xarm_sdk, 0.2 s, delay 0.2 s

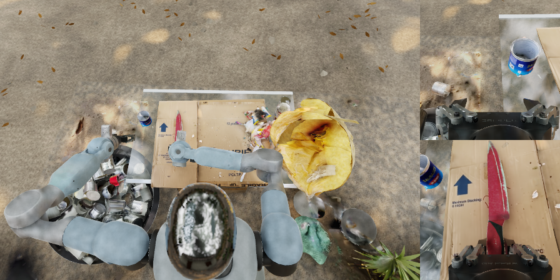R 493 185 505, 42 22 -88, -1 -97 -25, 30. L 566 460 521, 62 0 -79, -2 -100 -2, 98. Camera -26 -28 1692, 43 3 -90, 2 -100 -2
right.set_servo_cartesian([492.9, 185.0, 504.6, -164.4, -24.1, -6.9])
right.set_gripper_position(245)
left.set_servo_cartesian([565.6, 460.4, 520.7, -178.8, -38.2, -1.7])
left.set_gripper_position(803)

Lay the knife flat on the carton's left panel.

right.set_servo_cartesian([495.4, 189.3, 481.2, -164.7, -24.3, -6.4])
right.set_gripper_position(381)
left.set_servo_cartesian([609.1, 428.0, 539.0, -179.4, -36.7, -8.4])
left.set_gripper_position(808)
